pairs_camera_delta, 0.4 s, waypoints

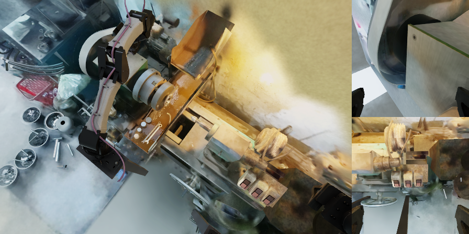R 390 210 463, 28 -4 96, 80 57 -21, 90. L -277 -376 947, -75 -2 66, 53 57 63, 89. Camera 819, 0 -35 -94

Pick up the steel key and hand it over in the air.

R: position x=+0 y=+0 z=+0 grip=+1 | L: position x=+1 y=+2 z=+6 rotation rx=-0.7 ry=+0.1 rz=+0.7 grip=+1
